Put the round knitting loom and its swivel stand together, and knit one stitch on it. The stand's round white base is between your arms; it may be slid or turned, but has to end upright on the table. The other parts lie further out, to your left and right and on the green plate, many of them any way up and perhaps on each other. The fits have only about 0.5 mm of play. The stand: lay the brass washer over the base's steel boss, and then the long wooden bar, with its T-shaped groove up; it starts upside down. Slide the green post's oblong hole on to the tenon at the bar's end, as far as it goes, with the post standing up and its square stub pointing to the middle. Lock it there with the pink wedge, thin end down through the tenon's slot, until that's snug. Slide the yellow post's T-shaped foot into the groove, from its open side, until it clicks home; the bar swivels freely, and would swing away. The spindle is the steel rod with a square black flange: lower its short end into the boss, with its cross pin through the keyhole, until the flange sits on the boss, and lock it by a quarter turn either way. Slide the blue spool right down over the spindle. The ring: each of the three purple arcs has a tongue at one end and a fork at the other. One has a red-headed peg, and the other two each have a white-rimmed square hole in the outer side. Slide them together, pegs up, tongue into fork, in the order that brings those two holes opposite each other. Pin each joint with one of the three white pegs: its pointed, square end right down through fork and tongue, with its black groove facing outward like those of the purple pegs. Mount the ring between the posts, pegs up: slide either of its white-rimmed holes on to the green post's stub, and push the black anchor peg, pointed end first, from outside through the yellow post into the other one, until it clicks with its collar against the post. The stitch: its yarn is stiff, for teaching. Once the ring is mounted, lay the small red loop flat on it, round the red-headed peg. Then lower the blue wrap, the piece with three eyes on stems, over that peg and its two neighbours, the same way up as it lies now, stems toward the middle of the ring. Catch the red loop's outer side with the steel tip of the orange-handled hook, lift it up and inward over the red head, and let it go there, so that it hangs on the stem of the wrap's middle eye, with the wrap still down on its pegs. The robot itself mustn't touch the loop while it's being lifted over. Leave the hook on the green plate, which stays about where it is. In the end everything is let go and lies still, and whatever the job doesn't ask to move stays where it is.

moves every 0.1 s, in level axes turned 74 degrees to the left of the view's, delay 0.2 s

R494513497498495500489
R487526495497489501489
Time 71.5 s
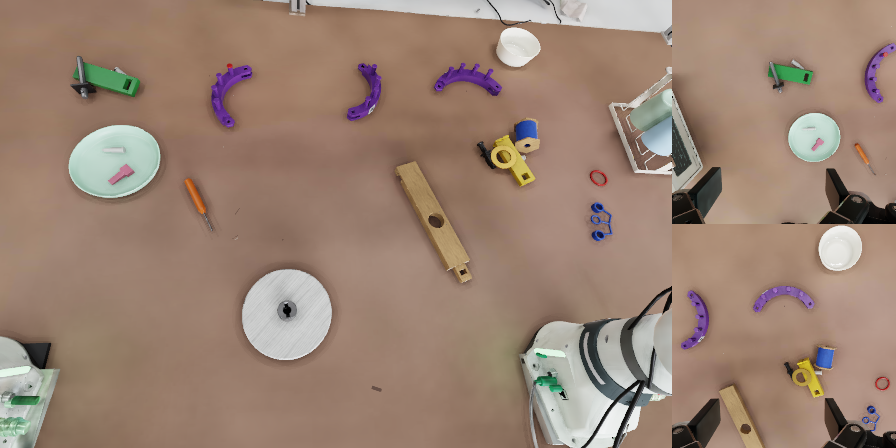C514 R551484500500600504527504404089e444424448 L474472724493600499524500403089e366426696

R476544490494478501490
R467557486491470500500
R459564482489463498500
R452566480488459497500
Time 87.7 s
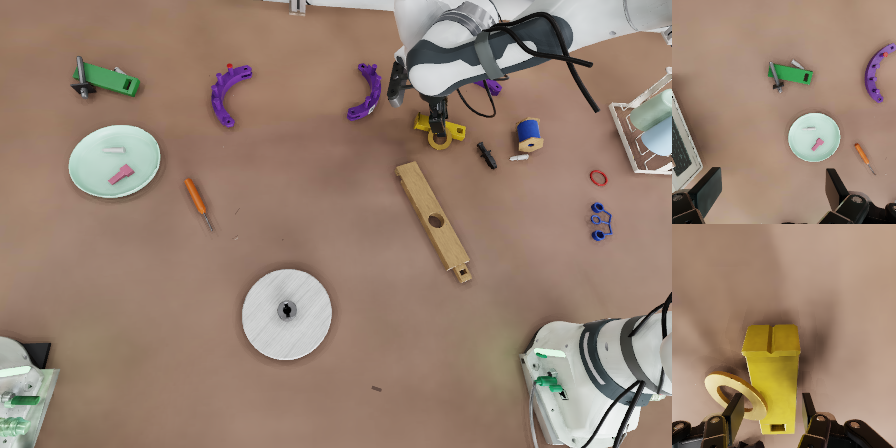C514 R537584520504588453600499508054e473455476 L474472724493600499524500403089e366426696

R490441505502497500524
R479437481506493500524
R469440457509489500511
R461453434512486501500
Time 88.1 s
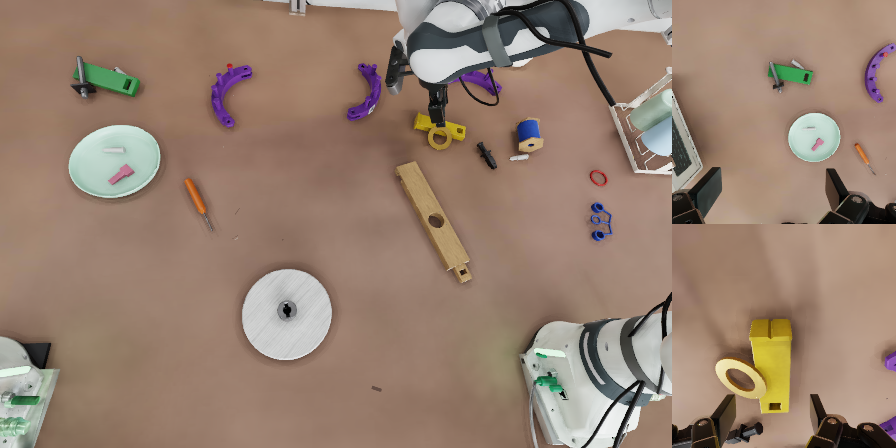C514 R537573524509589455599495510073e468449474 L474472724493600499524500403089e366426696

R456465418514484501500
R455481411515484501500
R456492410515484500500
R463504421513486500500
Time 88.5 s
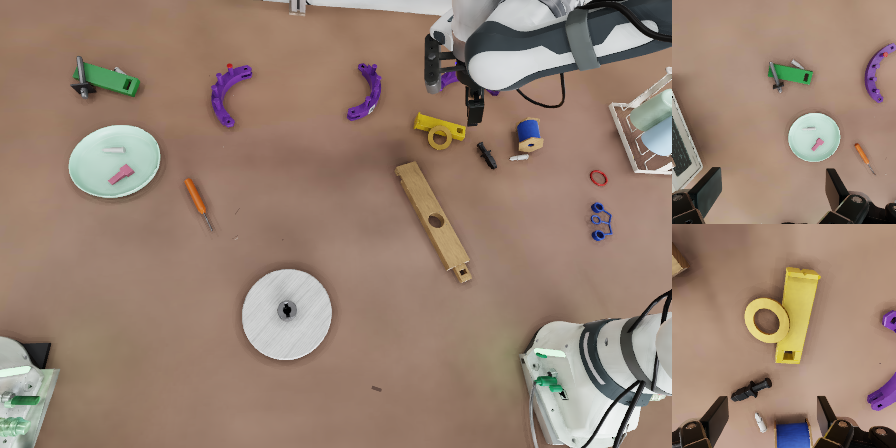C514 R531560512515593465597492521078e456432461 L474472724493600499524500403089e366426696

R471512433512488500500
R485518459508492500500
R497522481505496501500
R505515497503498501500
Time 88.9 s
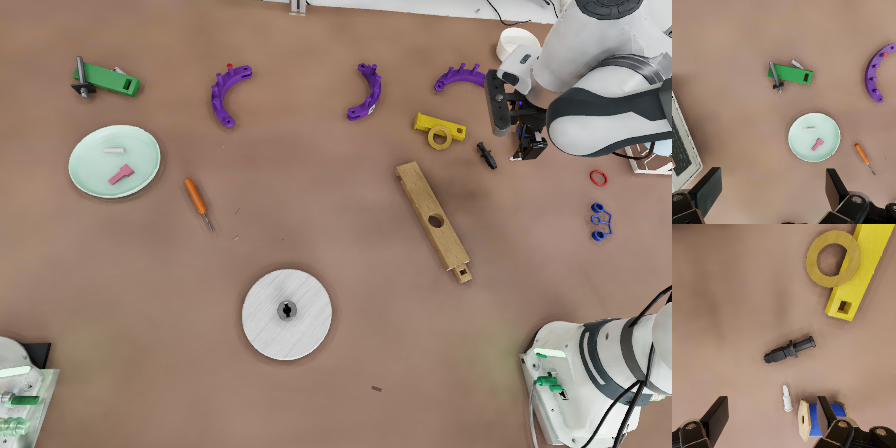C514 R519562484519596482593488535078e434421447 L474472724493600499524500403089e366426696

R511508505
R513503507
R514501506
R514500506
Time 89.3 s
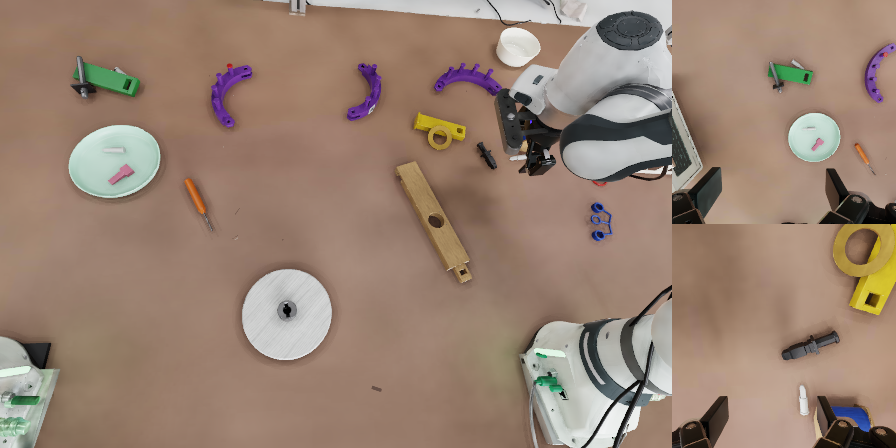C514 R516567480519597485592488537078e433421446 L474472724493600499524500403089e366426696

R514500506
R513501505
R510502505
R506502504
R502501503
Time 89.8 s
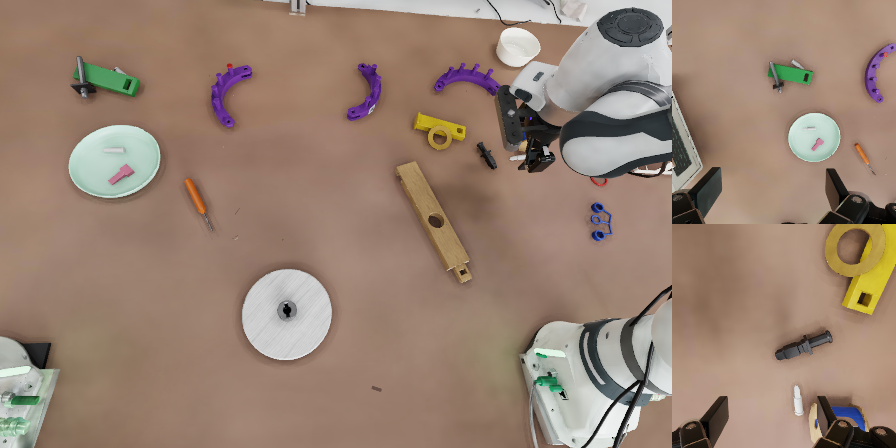C514 R518567480520597486592487536078e435421446 L474472724493600499524500403089e366426696

hold
R498498500
R498498499
R498498499
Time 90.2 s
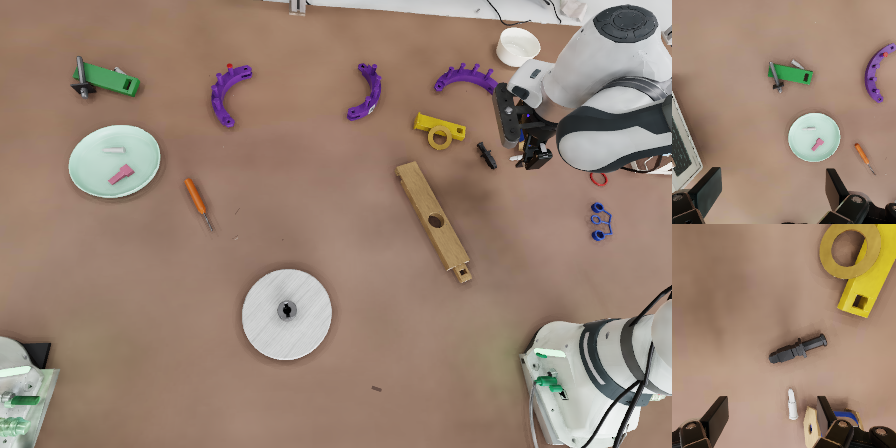C514 R520568481519597486592487537078e437422447 L474472724493600499524500403089e366426696

R498498498
R498498498
R498498498
R498498498
R498498498
R498497509498493499500
R498496520497486498500
R497493534495475496500
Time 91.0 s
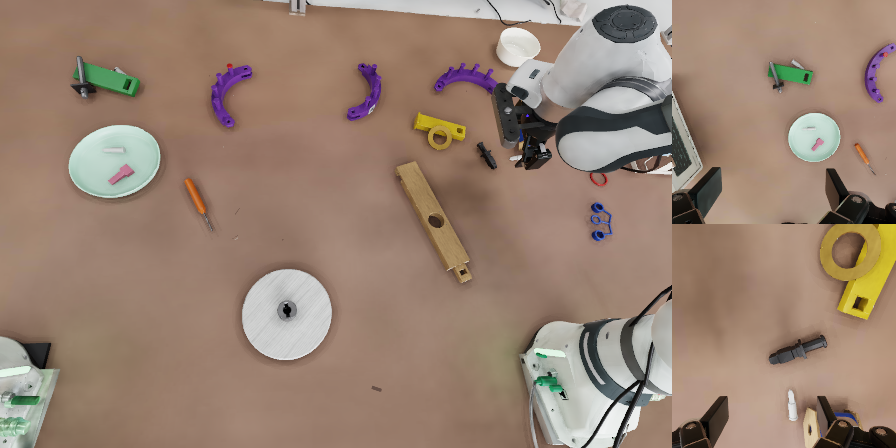C514 R520568482519597486592488538078e437422447 L474472724493600499524500403089e366426696

R498491546495468495500
R499490554495462494500
R499490558495459493500
R502495559496457492500
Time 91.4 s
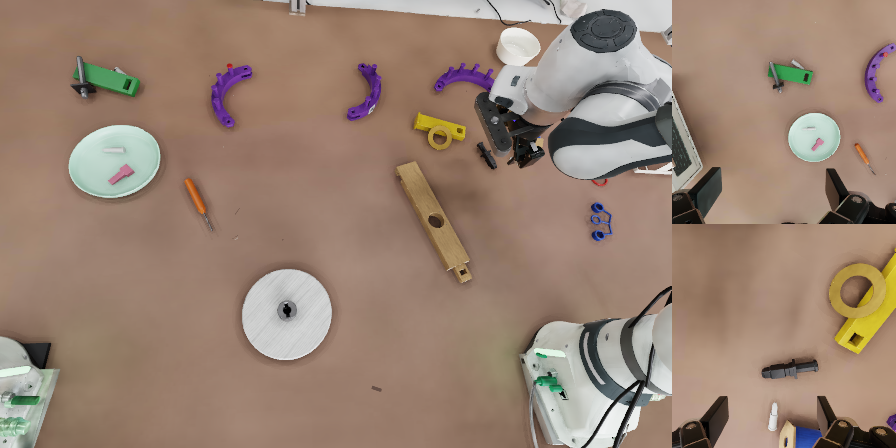C514 R519566491526596487579487560078e436422448 L474472724493600499524500403089e366426696

R503500561497457492500
R508513559498461494500
R512526558499465496500
R515536545500477499500
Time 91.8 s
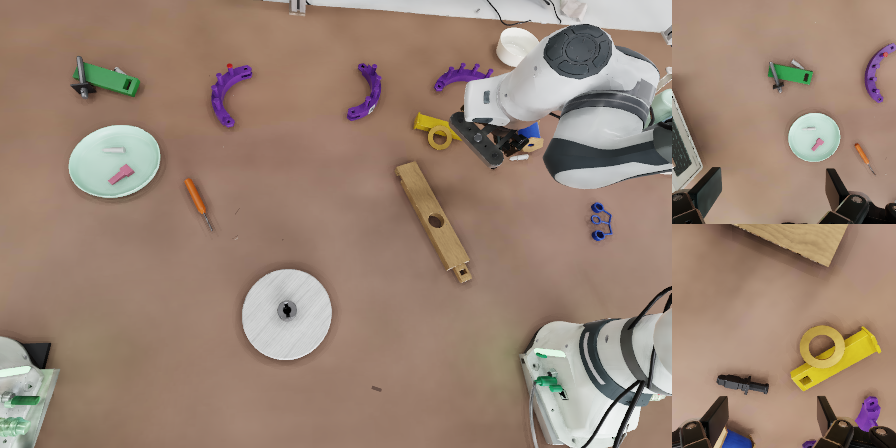C514 R518562506540592496543485589078e437422450 L474472724493600499524500403089e366426696

R517543532502488501500
R513536521503496503500
R508525516503499503500
R504514513503500502500
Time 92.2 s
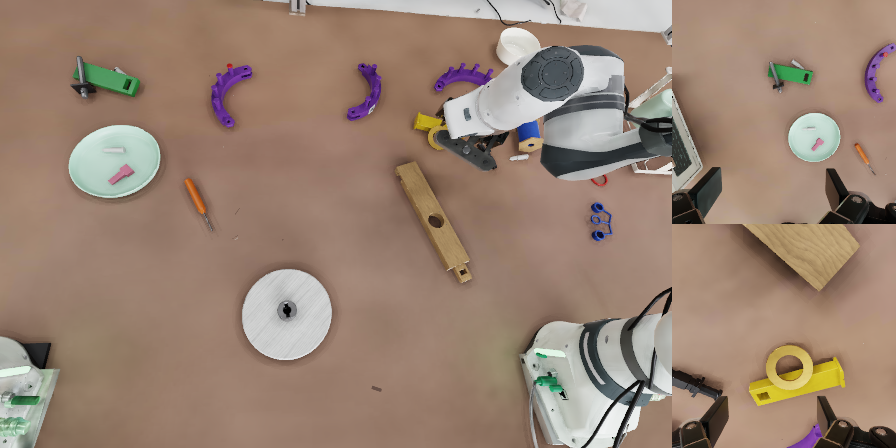C514 R522569516544590503518487597078e446426454 L474472724493600499524500403089e366426696

R502506512503501501500
R500504510503501501500
R500504508503501501500
R499505507503501501500
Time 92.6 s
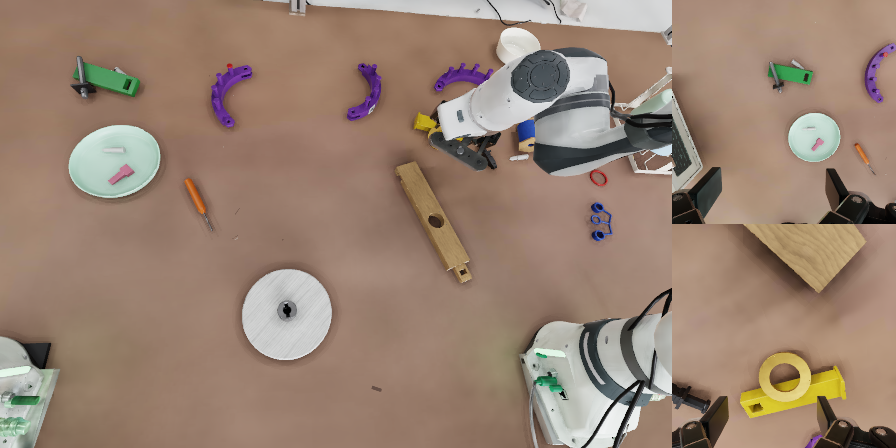C514 R524573518543590504517487598078e452428455 L474472724493600499524500403089e366426696

R500505505
R500504503
R501503501
hold
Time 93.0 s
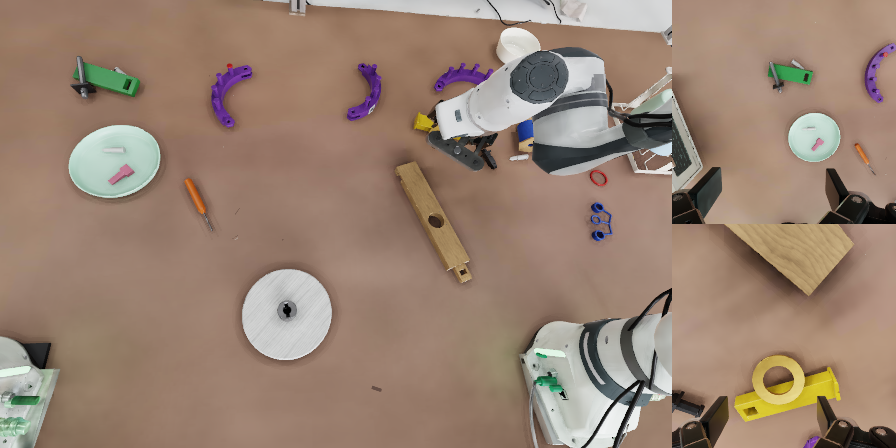C514 R523573519543590506518485597078e452429456 L474472724493600499524500403089e366426696

hold
hold
hold
hold
